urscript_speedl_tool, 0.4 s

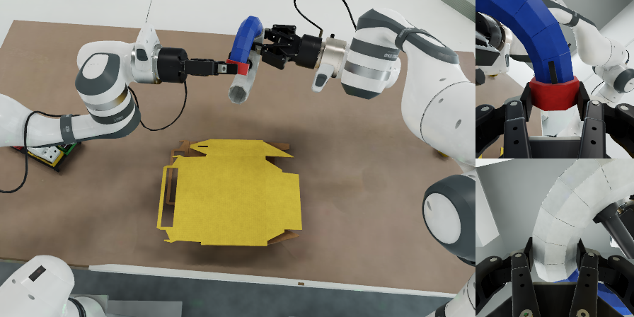R 50 685 652, -96 0 29, -29 -15 -95, 49. L 4 623 507, 98 -12 -16, -19 -74 -65, 48. Camera 965, 1 90 43, 100 -2 0

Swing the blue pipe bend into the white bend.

speedl(in_tool([0.000, 0.000, 0.000, 0.00, 0.00, 0.00]), a=5) # right
rq_move(229) # right
speedl(in_tool([0.020, -0.002, 0.002, 0.05, 0.01, -0.26]), a=5) # left
rq_move(232) # left
